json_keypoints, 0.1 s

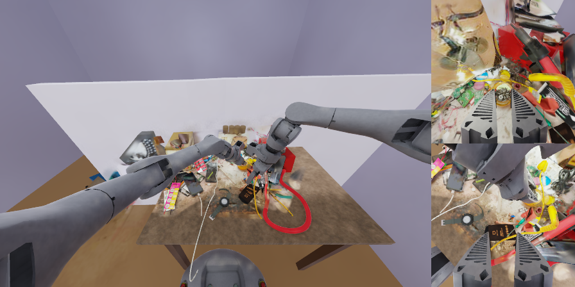R 481 -171 120, 15 14 -98, 67 -75 -1, 72. L 670 -159 64, 48 -47 -74, -70 -71 -1, 42. Base. Camera 54 26 663, 82 0 -58, -1 -100 -2
{"right": {"points": [463.4, -187.9, 237.5, 450.5, -136.3, 120.4, 512.1, -205.2, 119.8]}, "left": {"points": [612.2, -103.1, 152.7, 648.4, -181.5, 63.7, 692.1, -137.1, 64.1]}, "base": [0.0, 0.0, 0.000]}

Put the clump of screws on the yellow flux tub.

{"right": {"points": [463.5, -187.9, 237.5, 449.7, -135.6, 120.4, 512.8, -206.0, 119.7]}, "left": {"points": [611.1, -104.9, 150.1, 648.4, -182.1, 61.2, 689.7, -140.1, 61.5]}, "base": [-0.2, 0.0, 0.000]}
